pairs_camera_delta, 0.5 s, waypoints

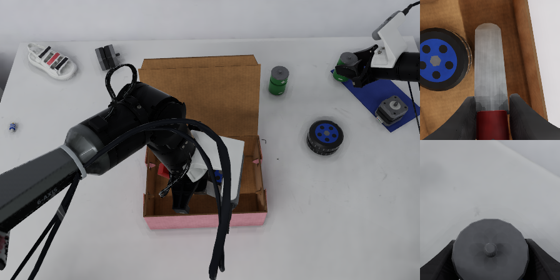R 311 -170 853, -60 -19 78, 70 -60 39, 38. L -18 70 629, 24 47 85, -14 88 -45, 21. Camera 706, -2 -49 -87

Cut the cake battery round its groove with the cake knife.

R: position x=+9 y=-13 z=-13 rotation rx=+2.5 ry=+2.8 rz=+0.0 grip=-38 | L: rotation rx=+0.0 ry=+0.1 rz=+0.1 grip=-21
